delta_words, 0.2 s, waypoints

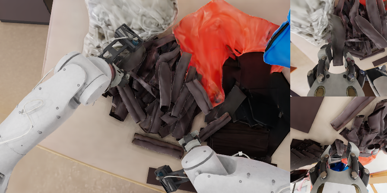R 135 1055 122, 1 94 34, -55 -28 79, 47. L -65 978 319, 28 89 37, 73 5 -68, 34. Camera 1123, 0 97 24, 100 0 0

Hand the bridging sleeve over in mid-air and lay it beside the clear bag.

R right 2 down 13 away 6 tipaway 0 close 1 L left 52 down 4 near 11 cw 14 tipleft 1 close 34
